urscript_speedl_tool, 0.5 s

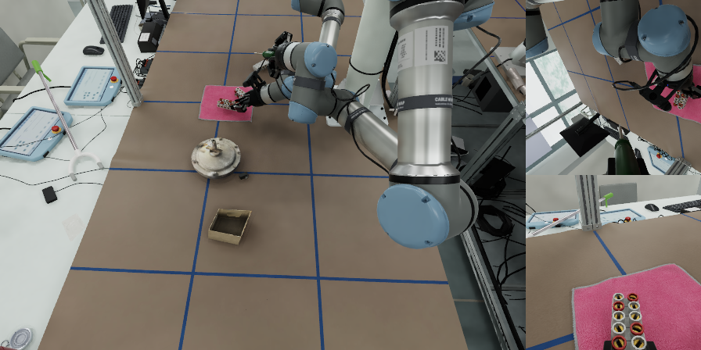R -125 946 1058, -76 56 31, 39 2 92, 36. L 22 593 894, -37 48 79, -33 73 -60, 23. Camera 1002, 0 81 58, 100 0 0

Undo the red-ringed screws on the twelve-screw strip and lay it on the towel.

speedl(in_tool([-0.003, 0.000, 0.001, 0.01, -0.01, 0.01]), a=5) # right
rq_move(255) # right
speedl(in_tool([0.000, 0.000, 0.000, 0.00, 0.00, 0.00]), a=5) # left
rq_move(255) # left
